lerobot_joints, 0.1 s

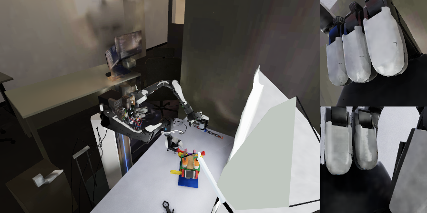R joints -18 -135 86 154 88 21, 373 146 85, 90 -39 -18, 24 10 97, 29, tips 33 102 75, 35 47 79, 22 77 10, 38 76 -3, 52 74 -17. L joints 52 -56 79 -134 -65 101, 433 483 59, 61 -9 -79, 5 100 -7, 21, tips 33 -91 73, 34 -44 75, 21 -71 12, 35 -70 -1, 51 -70 -13. Camera 782 -809 1092, -45 72 -53, 85 53 0
{"right_j1.pos": -17.9, "right_j2.pos": -134.9, "right_j3.pos": 86.4, "right_j4.pos": 153.6, "right_j5.pos": 88.2, "right_j6.pos": 20.9, "right_grip.pos": 31, "right_thumb_x.pos": 32.6, "right_thumb_y.pos": 102.1, "right_thumb_z.pos": 75.4, "right_index_x.pos": 35.4, "right_index_y.pos": 46.7, "right_index_z.pos": 79.4, "right_middle_x.pos": 22.3, "right_middle_y.pos": 77.3, "right_middle_z.pos": 9.7, "right_ring_x.pos": 38.2, "right_ring_y.pos": 75.7, "right_ring_z.pos": -3.1, "right_little_x.pos": 51.8, "right_little_y.pos": 74.1, "right_little_z.pos": -17.4, "left_j1.pos": 52.5, "left_j2.pos": -55.8, "left_j3.pos": 79.2, "left_j4.pos": -134.2, "left_j5.pos": -65.3, "left_j6.pos": 101.5, "left_grip.pos": 22, "left_thumb_x.pos": 32.9, "left_thumb_y.pos": -91.4, "left_thumb_z.pos": 73.1, "left_index_x.pos": 33.6, "left_index_y.pos": -44.2, "left_index_z.pos": 75.0, "left_middle_x.pos": 21.2, "left_middle_y.pos": -70.9, "left_middle_z.pos": 11.6, "left_ring_x.pos": 35.5, "left_ring_y.pos": -69.9, "left_ring_z.pos": -0.7, "left_little_x.pos": 51.1, "left_little_y.pos": -69.6, "left_little_z.pos": -12.6}

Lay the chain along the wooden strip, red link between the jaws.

{"right_j1.pos": -18.4, "right_j2.pos": -134.4, "right_j3.pos": 84.3, "right_j4.pos": 153.5, "right_j5.pos": 88.7, "right_j6.pos": 22.1, "right_grip.pos": 37, "right_thumb_x.pos": 32.6, "right_thumb_y.pos": 101.5, "right_thumb_z.pos": 75.3, "right_index_x.pos": 35.4, "right_index_y.pos": 47.4, "right_index_z.pos": 79.2, "right_middle_x.pos": 22.3, "right_middle_y.pos": 77.3, "right_middle_z.pos": 9.8, "right_ring_x.pos": 38.3, "right_ring_y.pos": 75.7, "right_ring_z.pos": -3.1, "right_little_x.pos": 51.8, "right_little_y.pos": 74.1, "right_little_z.pos": -17.4, "left_j1.pos": 44.1, "left_j2.pos": -51.9, "left_j3.pos": 74.3, "left_j4.pos": -132.6, "left_j5.pos": -68.2, "left_j6.pos": 106.6, "left_grip.pos": 0, "left_thumb_x.pos": 32.9, "left_thumb_y.pos": -91.3, "left_thumb_z.pos": 73.1, "left_index_x.pos": 33.6, "left_index_y.pos": -44.3, "left_index_z.pos": 75.0, "left_middle_x.pos": 21.3, "left_middle_y.pos": -70.9, "left_middle_z.pos": 11.7, "left_ring_x.pos": 35.5, "left_ring_y.pos": -69.9, "left_ring_z.pos": -0.6, "left_little_x.pos": 51.1, "left_little_y.pos": -69.6, "left_little_z.pos": -12.6}
